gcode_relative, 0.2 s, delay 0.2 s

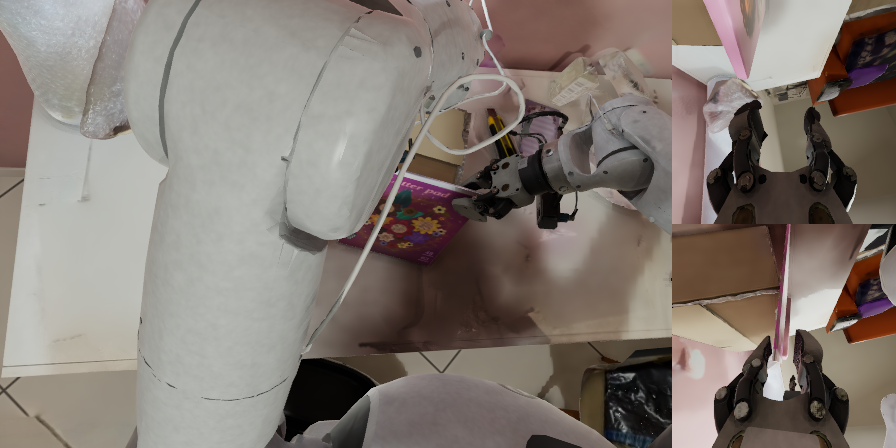R 425 -8 213, -21 48 -85, -98 -9 19, 30. L 346 277 305, -29 43 -86, -95 -27 18, 54. Camera 74 247 927, 32 -10 -94, 29 -94 20

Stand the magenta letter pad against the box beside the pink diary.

T1 G91 G1 X5.8 Y-13.7 Z25.1 A0.1 B0.1 C0.1 S37.8
T2 G91 G1 X0.0 Y0.0 Z0.0 A0.0 B0.0 C0.0 S55.5
